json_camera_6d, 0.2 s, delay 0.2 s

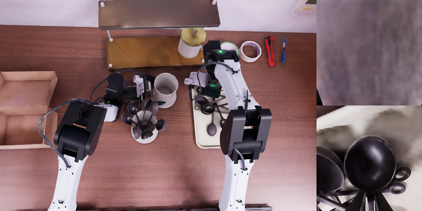R 212 -51 899, 14 35 93, 30 -91 30, 12. L 12 -52 869, 99 -6 13, 9 95 -29, 84. Camera 864, 5 -29 -96
{"right": {"position": [0.212, -0.051, 0.899], "rotation": [-0.943, -0.236, 0.236, 0.301, -0.906, 0.296], "gripper": 0.012}, "left": {"position": [0.012, -0.052, 0.869], "rotation": [0.109, -0.295, -0.949, 0.093, 0.954, -0.286], "gripper": 0.084}}

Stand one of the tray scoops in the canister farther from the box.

{"right": {"position": [0.213, -0.061, 0.881], "rotation": [-0.943, -0.236, 0.235, 0.301, -0.907, 0.295], "gripper": 0.000}, "left": {"position": [0.012, -0.052, 0.869], "rotation": [0.109, -0.296, -0.949, 0.093, 0.954, -0.286], "gripper": 0.070}}
